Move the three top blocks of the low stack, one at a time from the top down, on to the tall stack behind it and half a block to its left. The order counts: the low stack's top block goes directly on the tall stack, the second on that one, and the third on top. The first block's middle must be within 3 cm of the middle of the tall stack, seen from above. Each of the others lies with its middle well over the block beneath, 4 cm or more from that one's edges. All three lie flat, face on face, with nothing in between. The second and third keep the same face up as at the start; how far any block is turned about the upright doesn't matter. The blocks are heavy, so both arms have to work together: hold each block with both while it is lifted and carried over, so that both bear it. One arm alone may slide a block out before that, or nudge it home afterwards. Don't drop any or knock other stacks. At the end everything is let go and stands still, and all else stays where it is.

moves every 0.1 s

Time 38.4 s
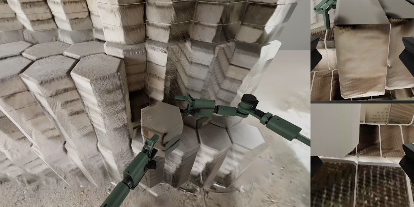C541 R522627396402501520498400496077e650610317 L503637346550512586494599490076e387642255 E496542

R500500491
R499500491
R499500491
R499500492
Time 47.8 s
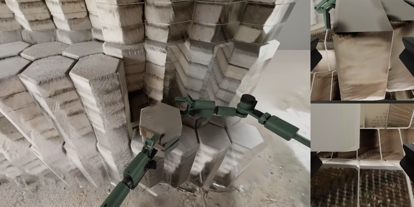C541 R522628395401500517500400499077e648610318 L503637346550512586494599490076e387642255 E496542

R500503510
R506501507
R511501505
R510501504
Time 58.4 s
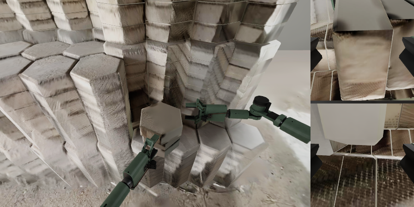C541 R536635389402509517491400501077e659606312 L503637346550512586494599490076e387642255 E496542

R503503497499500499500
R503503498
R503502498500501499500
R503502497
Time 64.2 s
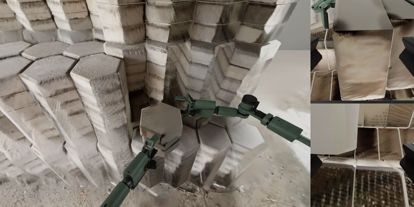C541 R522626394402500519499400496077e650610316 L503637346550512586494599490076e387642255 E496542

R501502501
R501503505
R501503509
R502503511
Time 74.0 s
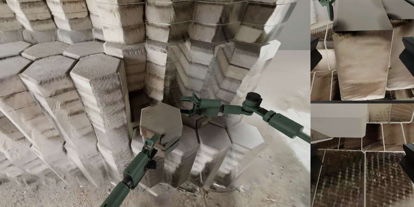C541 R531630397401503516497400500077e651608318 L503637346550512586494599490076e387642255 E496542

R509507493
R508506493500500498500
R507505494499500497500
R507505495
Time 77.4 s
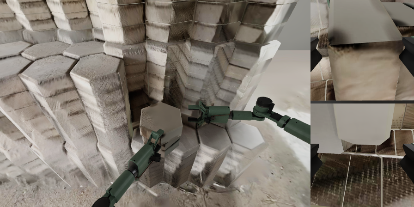C541 R540637388402512516488401501077e661605311 L507637351552520583489598483076e391642264 E496542

L501506501
L501506501e498499509
L501505500e497498510
L500504501
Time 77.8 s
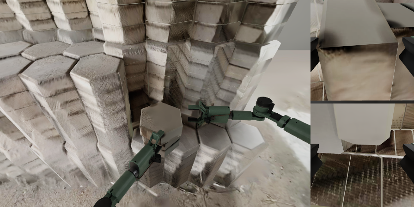C541 R540637388402512516488401501077e661605311 L508639352552520583489598483076e390641266 E496542

L500504502501500499500
L501502503505500497500
L502501503507500496500
L502500503507500496500
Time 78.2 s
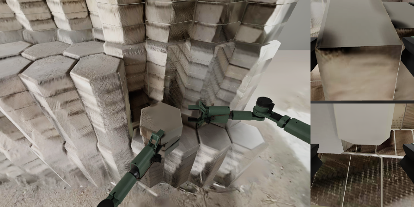C541 R540637388402512516488401501077e661605311 L509639353552511585495599491076e389641267 E496542

L502500504507500496500e496498510
L502500504508500497500e497497513
L502500503507500498500
L501500501503500499500
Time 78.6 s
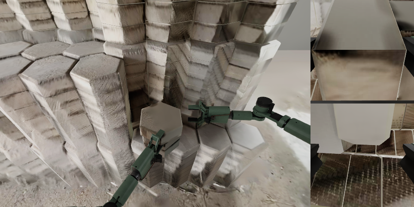C541 R540637388402512516488401501077e661605311 L509638354552500585500600500076e389640271 E496542

hold
L500499500500500500484
L500497500500500500484
L500498500500500500488
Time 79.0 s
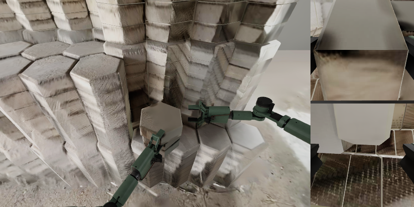C541 R540637388402512516488401501077e661605310 L509638354552500585500600500073e389640271 E496542

L500501500500500500488
L500501500500500500488
hold
L500497500
L500494500
L500493500
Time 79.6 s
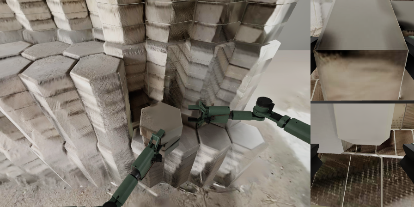C541 R540637388402512516488401501077e661605310 L509638354553501585500600499073e388640271 E496542

L500493500
L500493500
L500492500
L500494500
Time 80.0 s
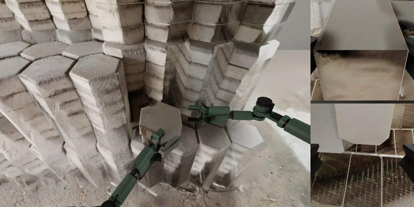C541 R540637388402512516488401501077e661605310 L509637355552503585499600498073e388640270 E496542

L501497499
L501497499
L500497499
L500497500
L501496500
L501496499
L500497499
L500497500
L501497500
L501497499
L500497499
L500497500
L504496499501499500490
L507496498501497500490
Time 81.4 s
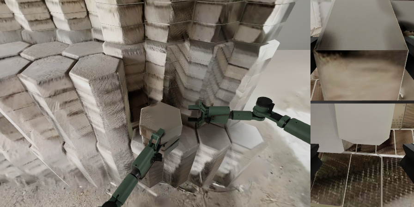C541 R540637388402512516488401501077e661605310 L509637355551503586499600498073e390640270 E496542

L508497498501497499490
L508496498501497499490
L508496498501497500490
L508496497501497500490e514499504
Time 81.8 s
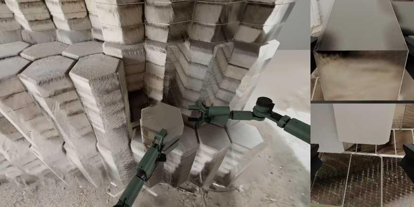C541 R540637388402512516488401501077e661605311 L512637354546503589499600498073e397641268 E496542

L508496497501497499490e514499506
L508496498501497499490
L509496497501497500490
L509496497501498500490
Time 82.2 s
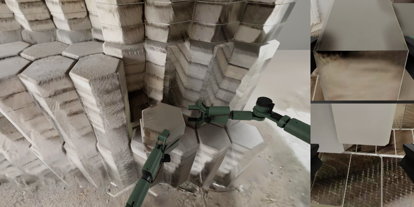C541 R540637388402512516488401501077e661605311 L514637354540502591499600498073e403641268 E496542

L509496497500498499490e514498506
L509496497500497499490e515497508
L509495497501497500490
L509496497501498500490
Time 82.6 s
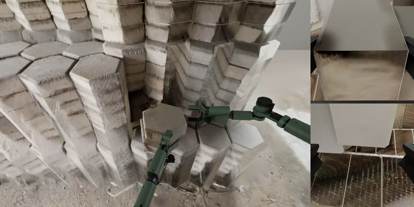C541 R540637388402512516488401501077e661605311 L516637353536503593499600497073e409640269 E496542

L510496497501498499490
L510496497501497499490e516496507
L509497497501497500490e515495510
L500500500500500500490
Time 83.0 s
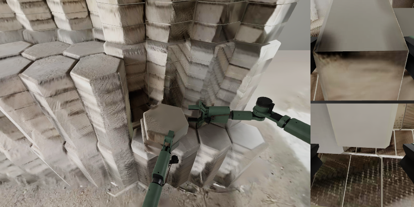C541 R540637388402512516488401501077e661605310 L518638353532503595499600497073e414639270 E496542

L500500500500500500490
L501492498
L498495499
L495495500
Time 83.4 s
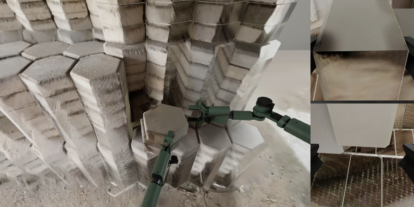C541 R540637388402512516488401501077e661605310 L518638353533504594499600497073e413639271 E496542

L491494501
L490494501
L489493502
L489492502
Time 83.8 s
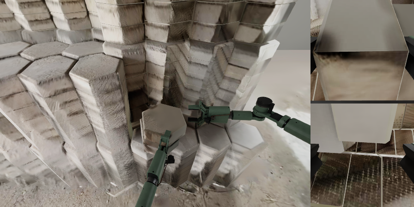C541 R540637388402512516488401501077e661605310 L515637353534504594499600496073e409639271 E496542

L489493502
L488493503
L488492503
L488492503
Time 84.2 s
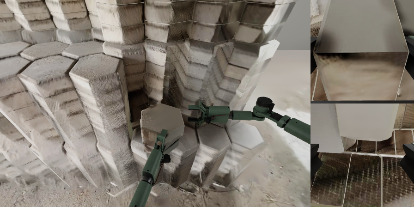C541 R540637388402512516488401501077e661605310 L511636353535505594500600495073e405640271 E496542

L488493503
L492493502
L496495502
L498496502
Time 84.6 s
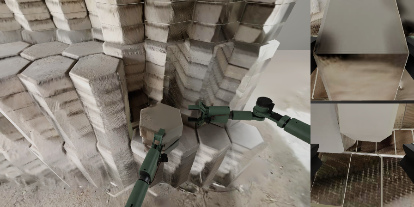C541 R540637388402512516488401501077e661605310 L509635353535505594500600495073e403640272 E496542

L498495502502499501514
L498495501
L498495501
L498495501
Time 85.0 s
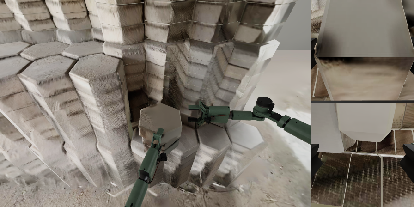C541 R540637388402512516488401501077e661605310 L508635354533505594498600496078e403640272 E496542

L500495501
L500495501
L500495500
L500495500
L499495501
L500495501
L500495500
L500495500
L500495501
L500495501
L500495500
L500495500
L499495501
L499495500
L500495500
L500495501
L499496501499500500484
L500497500497500501484
L500497500498500501484
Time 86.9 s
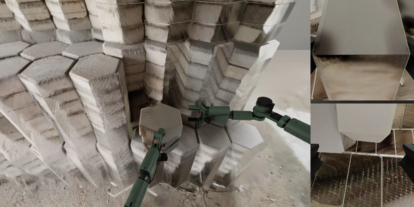C541 R540637388402512516488401501077e661605310 L508635354534508594497600493073e403640271 E496542

L499496501500500500488
L497492503501499499488e501498509
L499496501500499499488e501498508
L500496501
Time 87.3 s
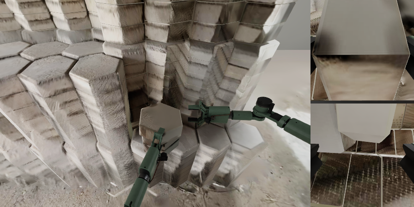C541 R540637388402512516488401501077e661605310 L508635354534509594496600492073e403639273 E496542

L499497500
L499496501
L499496501
L499498500
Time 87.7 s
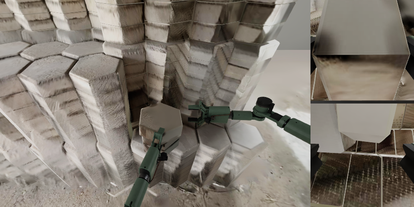C541 R540637388402512516488401501077e661605310 L508635354534509594497600492073e403639273 E496542

L499498500
hold
hold
hold
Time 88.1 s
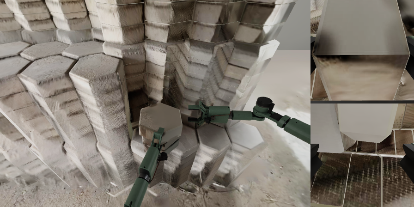C541 R540637388402512516488401501077e661605310 L508635354533508594498600492073e404639273 E496542

hold
L502500500
L504500499
L505500499
L506499499
L506499499501499500490e507497510
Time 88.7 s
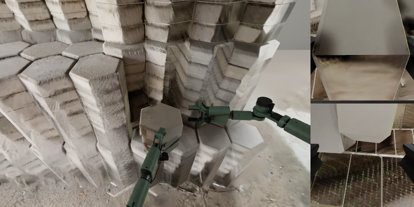C541 R540637388402512516488401501077e661605310 L509635354532508594497600492073e405639273 E496542

L506499499e507496512
L507499499
L506499499
L507499499
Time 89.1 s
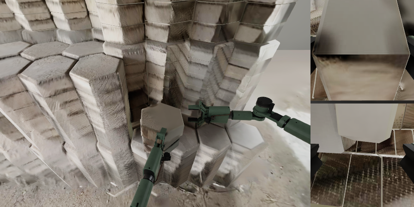C541 R540637388402512516488401501077e661605310 L510635354531508595497600493073e408638276 E496542

L507499499500500500490
L507499498e510496509
L508499498500499500490e509495512
L508499500
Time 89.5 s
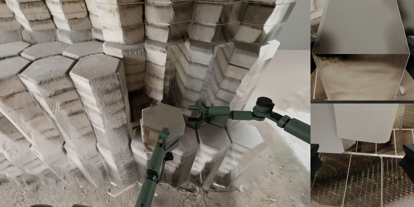C541 R540637388402512516488401501077e661605311 L512635354528508596497600492073e412637278 E496542

L508499499
L508499499
L508500499
L508499499500500500490e509495509
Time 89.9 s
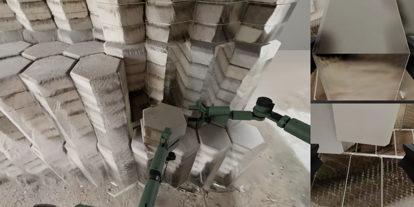C541 R540637388402512516488401501077e661605310 L514635354528508596497600493073e414636279 E496542

L508499499e510494510
L509499499
L508500499500500500490
L507501500501500499490
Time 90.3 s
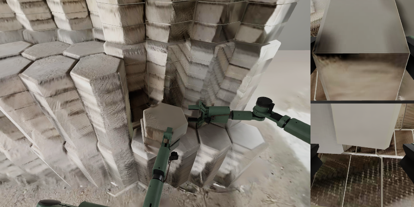C541 R540637388402512516488401501077e661605310 L516635354526508596497600493073e418635281 E496542

L507503500e506496508
L505506500502500500490e504495509
L504507500503500500490
L503508500503501499490
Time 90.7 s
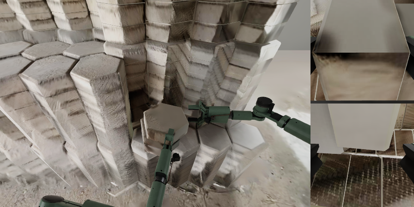C541 R540637388402512516488401501077e661605310 L518637354527504596499600496073e419633283 E496542

L501510501503501499490
L501508500503500500507
L501506500
R500500500 L500504500500500500514e501497508
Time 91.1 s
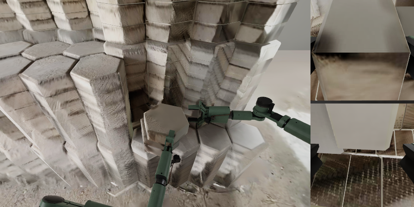C541 R540637388402512516488401501077e661605310 L519638354527500596500600500073e420633283 E496542

R499499500 L500503500e500496510
R499500500500501500500 L500502499
L500503497
R500500500 L499504494
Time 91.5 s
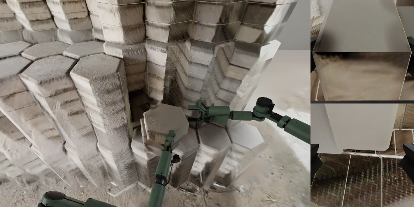C541 R539637388402512517488401501077e662605310 L519638354527499596500600501075e420632285 E496542

L498503491
L499503494
L499503495e499499504
R500500501500501500500 L498504493e499499504
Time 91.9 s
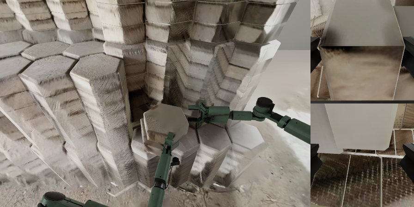C541 R539637388402512517488401501077e662605310 L518638351527499596500600501075e420632285 E496542

L498504493
L499503493
L499503493
L499505494
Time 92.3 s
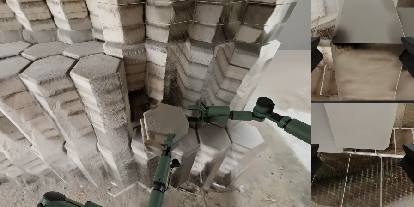C541 R539637388402512518488401501077e662605310 L517636349527498596501600502075e420633285 E496542

L499505496
L499504497
L499504496
L499505496
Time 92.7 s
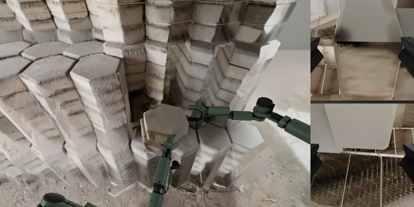C541 R539637388402512518488401501077e662605310 L517636347527498596501600502075e419633284 E496542

L499505496e500499503
L499505496e500499504
L499505496
L499504496
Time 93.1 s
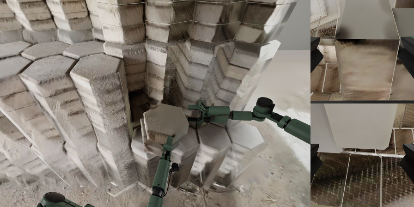C541 R539637388402512518488401501077e662605310 L517636345527498596501600502075e419633284 E496542

L499504495
L499505495
L499505496
L500505497
